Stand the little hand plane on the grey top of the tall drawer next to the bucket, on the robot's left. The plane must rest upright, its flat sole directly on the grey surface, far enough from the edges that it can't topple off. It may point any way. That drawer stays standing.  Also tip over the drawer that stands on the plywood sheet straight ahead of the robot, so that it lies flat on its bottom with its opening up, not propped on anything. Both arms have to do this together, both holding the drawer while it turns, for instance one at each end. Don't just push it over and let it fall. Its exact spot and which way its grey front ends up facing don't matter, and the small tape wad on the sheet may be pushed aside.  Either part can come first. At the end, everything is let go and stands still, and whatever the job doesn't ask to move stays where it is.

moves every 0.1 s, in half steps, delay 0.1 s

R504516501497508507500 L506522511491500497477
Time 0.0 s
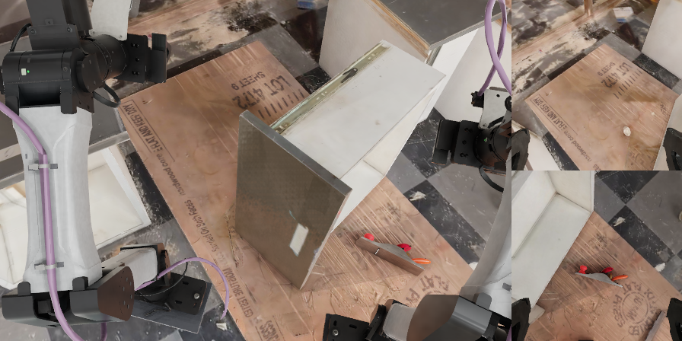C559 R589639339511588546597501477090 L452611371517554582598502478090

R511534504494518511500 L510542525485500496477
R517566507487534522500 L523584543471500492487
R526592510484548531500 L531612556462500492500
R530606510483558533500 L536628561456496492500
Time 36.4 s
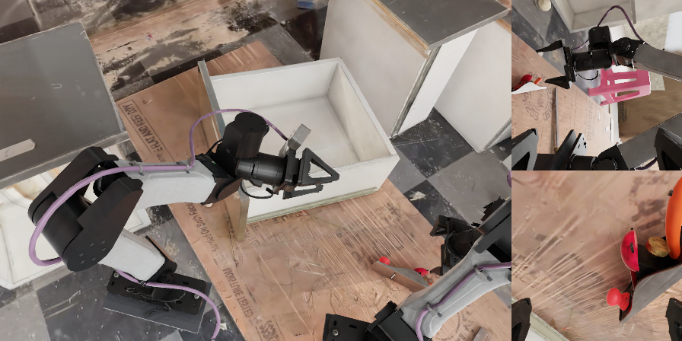C559 R606728321475596514473507404089 L534664333597520483515405473078

R499518439473542510500 L497460411500540474500
R494516450479534509500 L493464428501534478500
R489508465485522506500 L491472451502524484500
R488502475488514504500 L491482465502518488500
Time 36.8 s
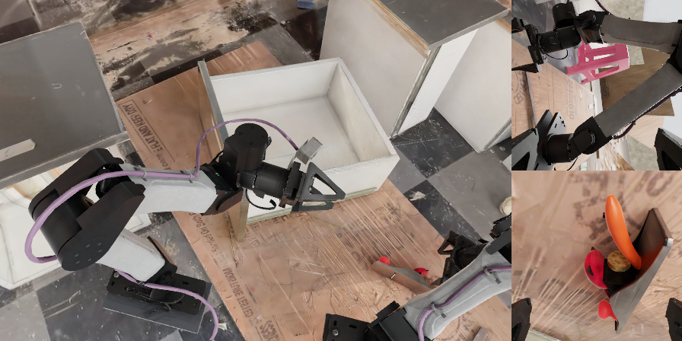C559 R607732314472595512456498410089 L535659324595511470503404473078

R489498483490508502500 L492490473503514491500
R492496485492504501500 L492496477501512494500
R492496485492504501500 L492500477501510496500
R492496485492502501500 L491502479501510496500
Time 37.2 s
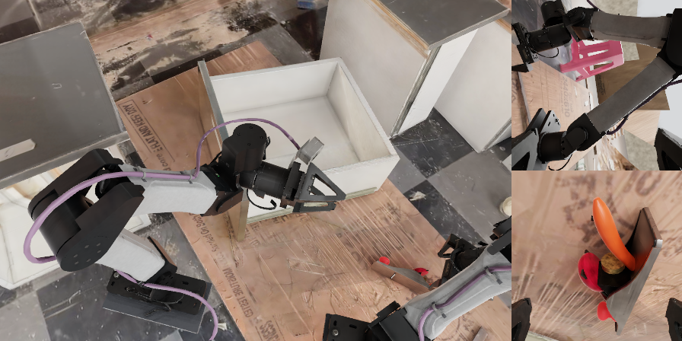C559 R607732314472595512454497411089 L535658324595509469500404473078

R492496485492502501500 L491502479501510496500
R492496485492502501500 L491502481501510496500
R492496485492502501500 L491502481501510496500
R492496485492502501500 L491502481501510496500
R490496485492502501500 L491502481501510496500
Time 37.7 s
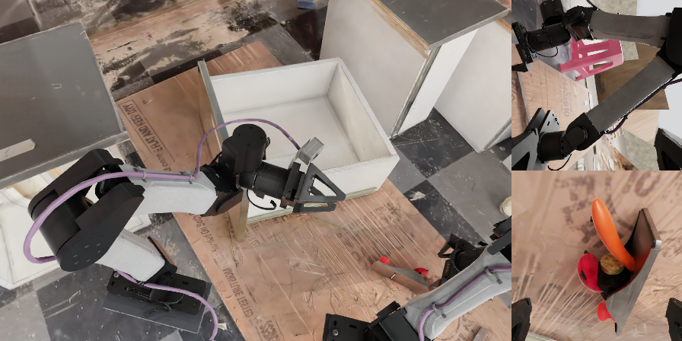C559 R607732314472595511454497411089 L535658323595509469500404473078

R490496489494502501500 L491502481502510498500
R493494493 L491504481502510498500
R497494496 L491504481502510498500
R498492498 L493504483502510498500
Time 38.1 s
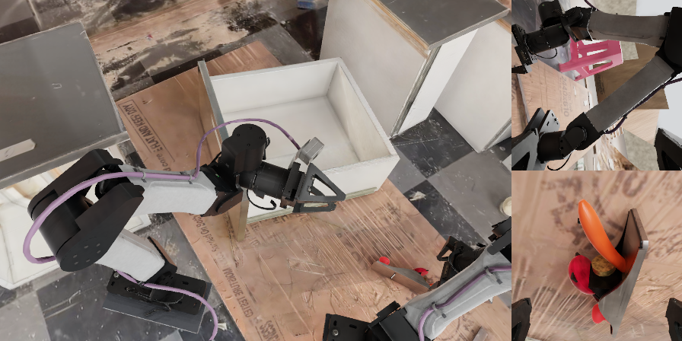C559 R606732313472595509453494412089 L535658323595509468500404473078

R498492498 L493504483502510498500
R498492498 L493504483502508498500
R498492498 L493504483502510498500
R498492498 L493504483502508498500
R498492500 L491504483502508498500
R500492502 L491504483502508498500
R502494502 L493504483502510498500
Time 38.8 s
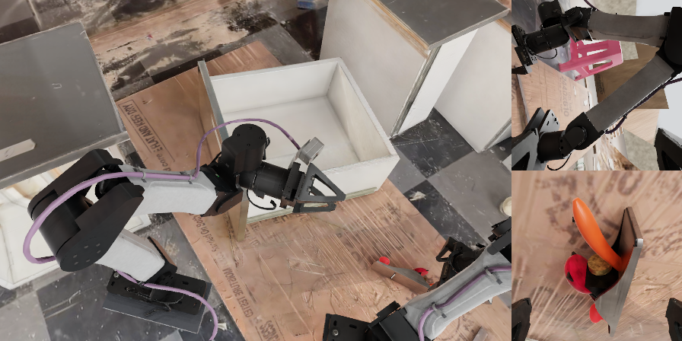C559 R606732312471595508453493412089 L535658323594509468500404473078

R504494501 L493504483502510498500
R504496501 L493504483502508498500
R501506504502502500500 L493504483502508498500
R497518507502504500500 L493506483502508498500
R491538509502506498500 L493504483502508498500
R488558514502508498500 L493504483502508498500
R486568514502508500500 L493506483502508498500
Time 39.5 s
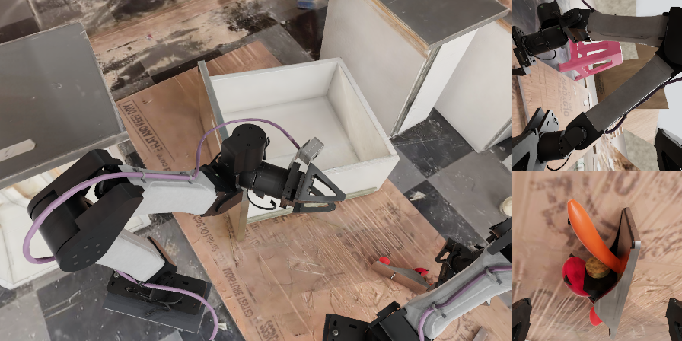C559 R604735311471595508450492413089 L535658323594509468500404473078

R489566518502506498500 L493506483502508498500
R497550521503504495500 L493504483502508498500
R499540520505502495500 L493504483502508498500
R503528518505500495500 L493506483502508498500
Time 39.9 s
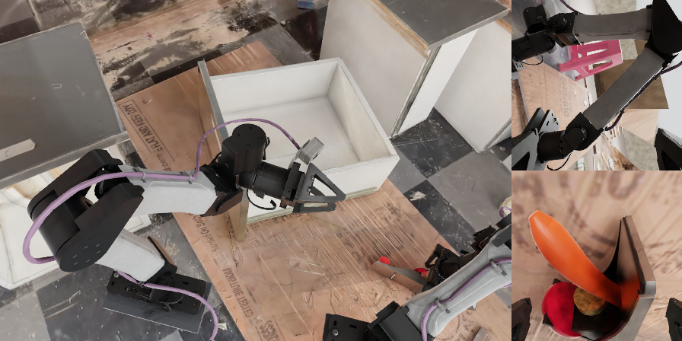C559 R602743312471595507449491415089 L535658323594509468500404473078

R500524514 L493504483502508498500
R498516510504500499460 L493504483502508498500
R495514509504500501460 L493504483502508498500
R495512507502500502460 L493504483502508498500
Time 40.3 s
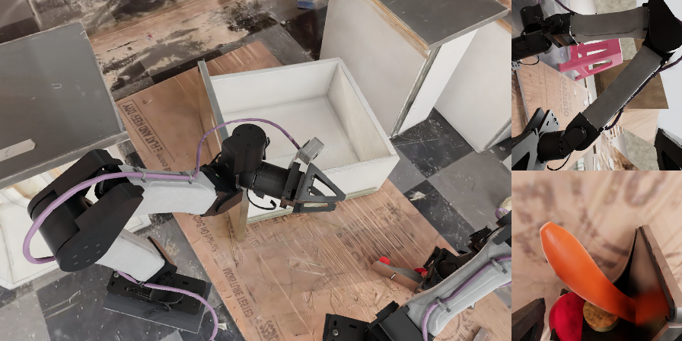C559 R603745313473596509448493415056 L535658323594509468500404473078

R493512507502498502460 L493504483502508498500
R493510507502498502460 L494504485502508498500
R493510507502498502460 L494500489502506498500
R489480510502494502490 L497498492503504495500
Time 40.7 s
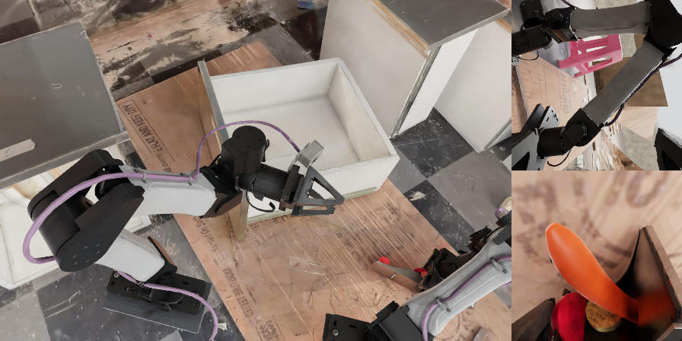C559 R603745313473596509448493415056 L534659322594509466499404473078

R484450515503488504490 L497498494
R461404524501470504490 L497498496
R438364534503452506490
R418340535503440508490
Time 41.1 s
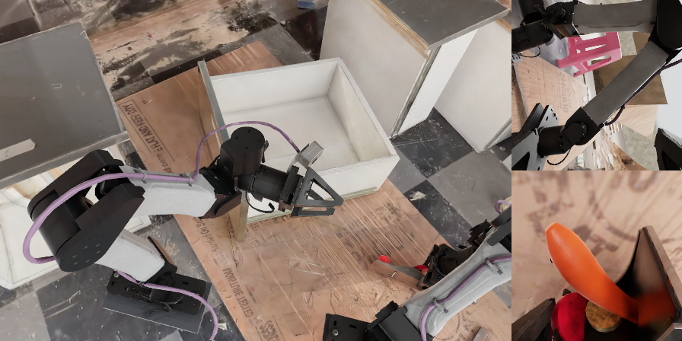C559 R601735316476597506457495410056 L534658321594508466498404472078

R405340525502436510490
R401342511500438510490
R404342505499438508490
R407340498503438506490
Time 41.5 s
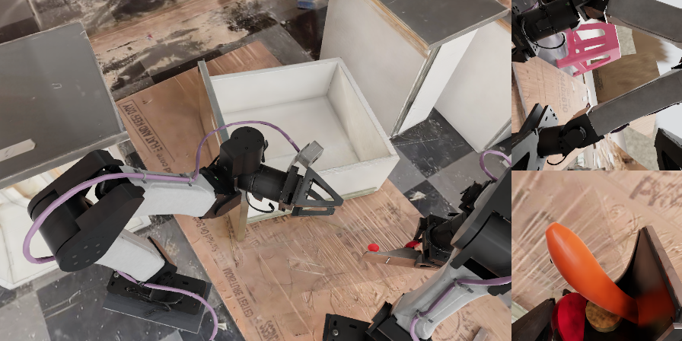C559 R589712322477597500489498401056 L534658321594507465497404472078

R406338496505438503490
R403340488507436503490
R398342483509436503490
R398344483512438502490
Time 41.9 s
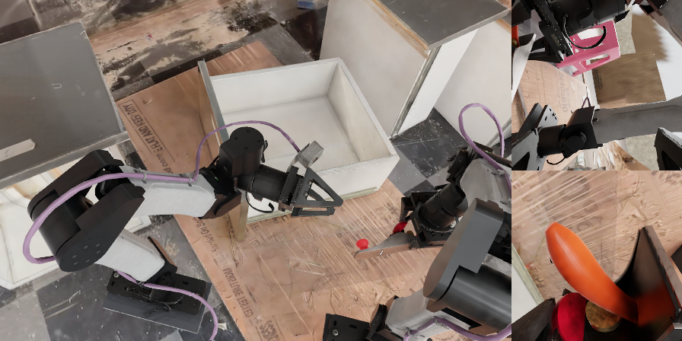C559 R576690324481598499522503403056 L534658321593507465497404472078

R398344483516440500490
R407358488520448501490
R418374490523456503490
R434402492519468505490
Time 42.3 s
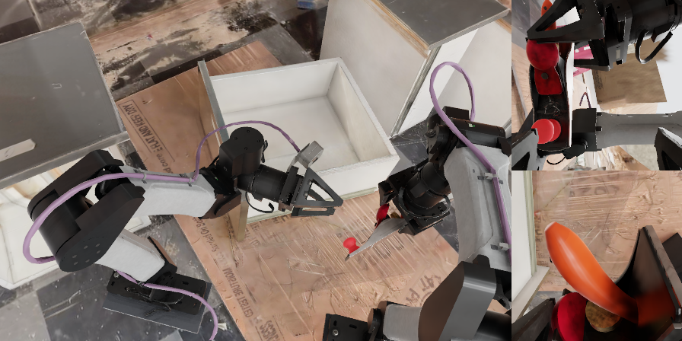C559 R563669324484599504550511414056 L534658321593507465497404472078

R445422498517476507490
R462446502513484508490
R475460506513490508490
R481468509511494508490
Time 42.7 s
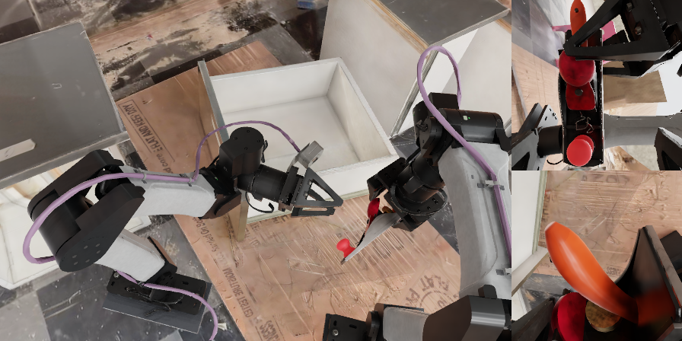C559 R558663322484599504557512419056 L534658321593507465497404472078

R481470511513496508490
R482470513513496508490
R482470515515496508490
R484470515515496508490
R484470515515494508490
R484470515515494508490
R484470515515496508490
R484470515515496508490
R484470515515496508490
R484470515515496508490
R484470515515496508490 L517504491
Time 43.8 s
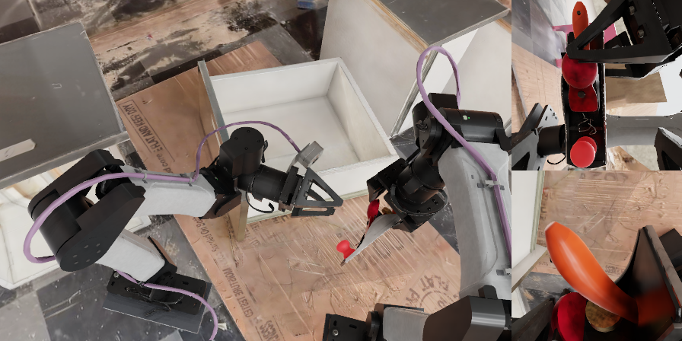C559 R558662322484599504557513419056 L534658321593507465497404472078

R484474513513496508490 L532508481498502500500
R487484508509496507490 L555510473
R490494503503496504490 L569502475
R494498503 L573488485501494494500
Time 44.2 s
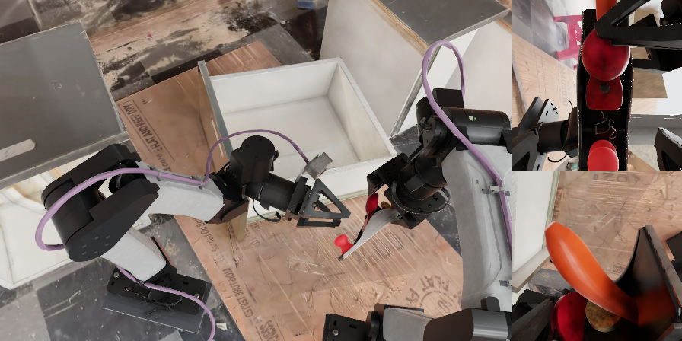C559 R556659323482598509558518420056 L539664315591510460500403474078

R497498505 L572474493504490489500
R497498507 L557470501504490489500
R497498507 L547470505503490491500
R497498507 L532472511501490492500
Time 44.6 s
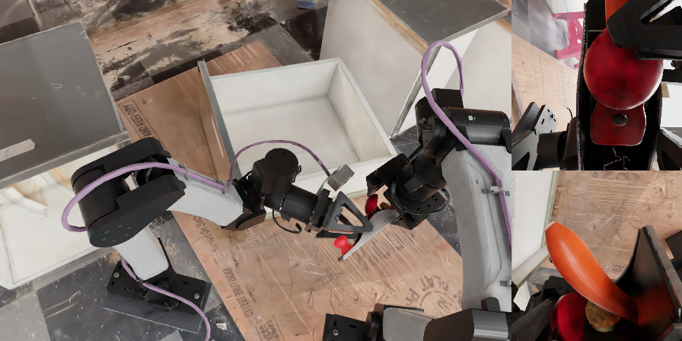C559 R556659323482598509558518421056 L547664312592510461499404473078

R497498507 L522474511501492492500
R497500507 L516478510501494494500
R497500507 L513478508501496494500
R497500507 L511478506499496494500
